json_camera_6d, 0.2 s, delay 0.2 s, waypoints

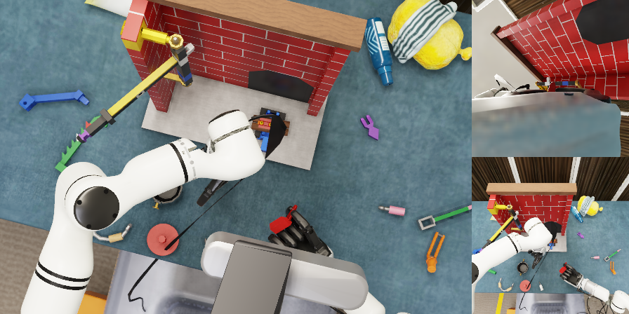R 109 102 1229, -26 -89 -38, -40 -25 88, 9, tips -13 85 125, -11 118 131, -17 90 80, -35 89 75, -54 94 72. L -59 74 1159, -36 87 35, 26 -26 93, 37, tips 19 66 130, 23 125 136, 24 86 78, 40 87 71, 58 93 65. Camera 1360, 0 -18 -98
{"right": {"position": [0.109, 0.102, 1.229], "rotation": [0.878, -0.379, 0.291, -0.401, -0.254, 0.880], "gripper": 0.009, "thumb": [-0.013, 0.085, 0.125], "index": [-0.011, 0.118, 0.131], "middle": [-0.017, 0.090, 0.080], "ring": [-0.035, 0.089, 0.075], "little": [-0.054, 0.094, 0.072]}, "left": {"position": [-0.059, 0.074, 1.159], "rotation": [-0.897, -0.421, 0.136, 0.264, -0.261, 0.929], "gripper": 0.037, "thumb": [0.019, 0.066, 0.130], "index": [0.023, 0.125, 0.136], "middle": [0.024, 0.086, 0.078], "ring": [0.040, 0.087, 0.071], "little": [0.058, 0.093, 0.065]}}

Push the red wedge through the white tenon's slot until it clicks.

{"right": {"position": [0.097, 0.110, 1.223], "rotation": [0.866, -0.245, 0.436, -0.493, -0.269, 0.827], "gripper": 0.000, "thumb": [-0.013, 0.084, 0.125], "index": [-0.011, 0.119, 0.131], "middle": [-0.017, 0.090, 0.080], "ring": [-0.035, 0.089, 0.075], "little": [-0.054, 0.094, 0.072]}, "left": {"position": [-0.022, 0.084, 1.175], "rotation": [-0.977, -0.171, 0.125, 0.170, -0.282, 0.944], "gripper": 0.037, "thumb": [0.019, 0.067, 0.130], "index": [0.023, 0.124, 0.136], "middle": [0.024, 0.086, 0.078], "ring": [0.040, 0.087, 0.071], "little": [0.058, 0.093, 0.065]}}
